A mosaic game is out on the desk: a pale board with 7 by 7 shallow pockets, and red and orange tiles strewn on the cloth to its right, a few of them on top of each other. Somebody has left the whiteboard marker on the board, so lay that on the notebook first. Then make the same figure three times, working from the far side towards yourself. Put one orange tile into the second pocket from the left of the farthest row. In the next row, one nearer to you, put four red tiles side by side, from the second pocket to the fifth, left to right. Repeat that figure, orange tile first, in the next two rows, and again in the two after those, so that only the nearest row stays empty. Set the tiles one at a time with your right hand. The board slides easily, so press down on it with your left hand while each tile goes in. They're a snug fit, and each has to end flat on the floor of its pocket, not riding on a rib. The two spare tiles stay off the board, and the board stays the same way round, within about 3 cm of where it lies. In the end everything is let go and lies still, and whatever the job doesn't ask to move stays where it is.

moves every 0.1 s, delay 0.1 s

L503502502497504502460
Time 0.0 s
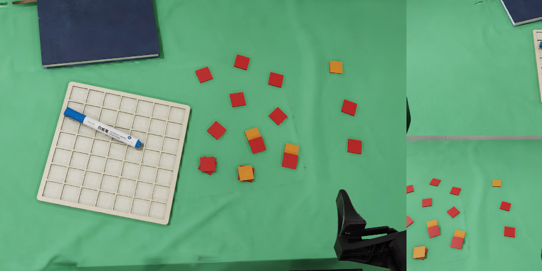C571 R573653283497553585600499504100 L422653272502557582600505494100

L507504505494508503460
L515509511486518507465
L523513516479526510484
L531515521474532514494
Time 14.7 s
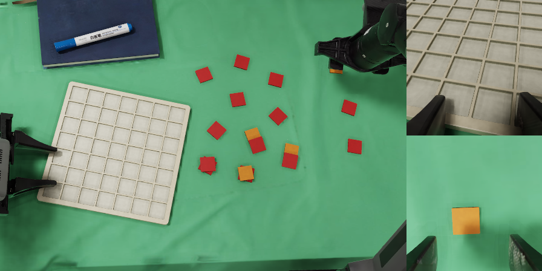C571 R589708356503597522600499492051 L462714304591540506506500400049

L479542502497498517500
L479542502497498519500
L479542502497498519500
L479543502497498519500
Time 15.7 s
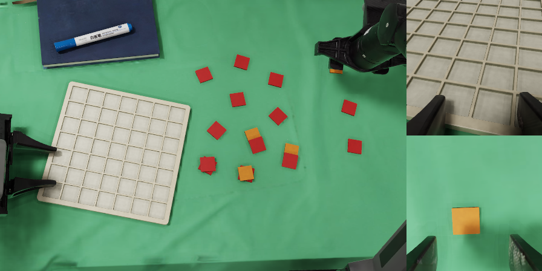C571 R589708356503597522600499492051 L462714304593537506507499400049

L478545502498499521500
L478545502498499521500
L478546502498499521500
R499506501499500501487 L478546502498499521500
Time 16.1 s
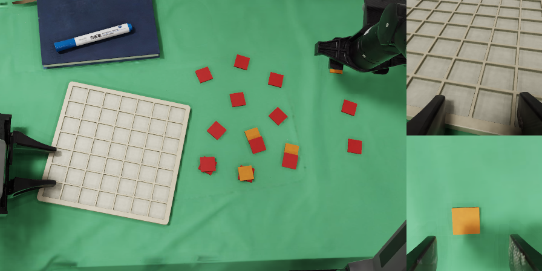C571 R589708356503597522600499492051 L462714304593537506507499400049

R497513502499500501487 L478546503498499521500
R496518503499499501494 L477546503498499521500
R496520503 L477546502498499521500
R497520502 L477546503498499521500
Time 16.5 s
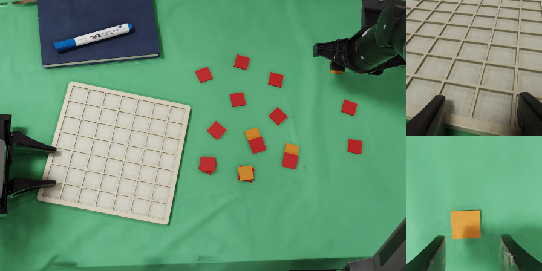C571 R589711356503597522600499492039 L462714304593537506507499400049

R497519501 L477547502498499521500
R496516498 L477547503498499522500
R496513495 L477547503498499522500
R496510494 L477547503498499522500
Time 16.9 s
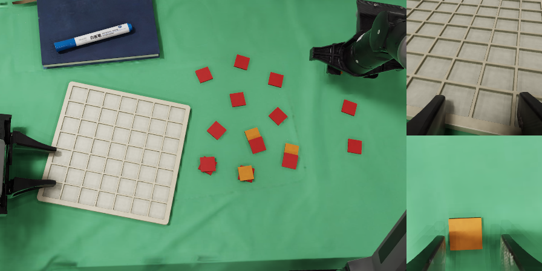C571 R589715356503597523600499493039 L462714304593536506507499400049

R496508494 L477547502498499522500
R497506496499500501480 L477547502498499522500
R497505498499500501480 L477547503498499522500
R497503500499500501490 L477548503498499522500
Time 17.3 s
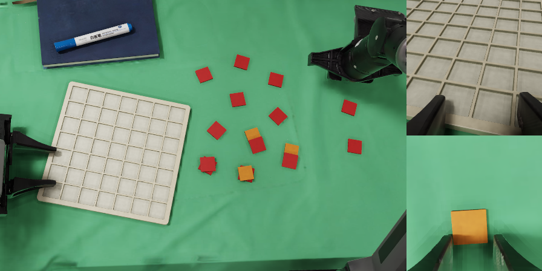C571 R589716355502598522600499493026 L462714304593536506507499400049

R497503500 L477548503498499522500
R497503500 L477547503498499522500
R498503500 L477547502498499522500
R498503499499500501506 L477548503498499522500
R498503500 L477548503498499522500
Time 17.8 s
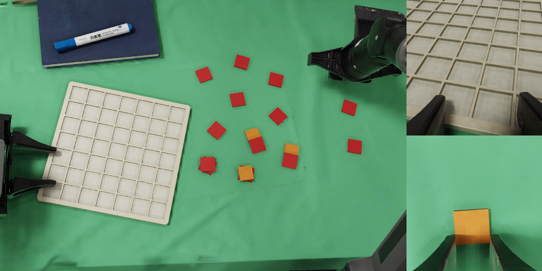C571 R589716355502598522600500492024 L462714304593536506507499400049

R499503499 L477548502498499522500
R499502499 L477548502498499522500
R499502499 L477548503498499522500
R499502498 L477548502498499522500
R499502498 L477548503498499522500
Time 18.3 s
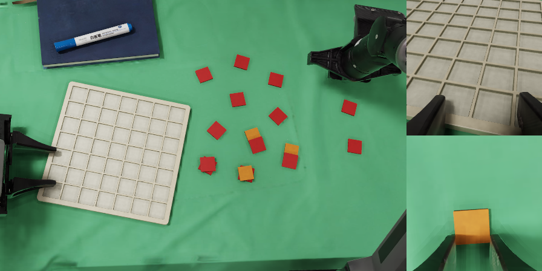C571 R588716355502598522600500492024 L462714304593536506507499400049

R499502498 L477548503498499523500
R499502499 L477548503498499523500
R499502499 L477548502498499523500
R499502499 L477548502498499523500
R500494499 L477548503498499523500
R500486499 L477548502498499522500
R487481497499500500490 L476548503498499523500
R476476497 L476549503498499523500
R456473496501501500504 L477548503498499522500
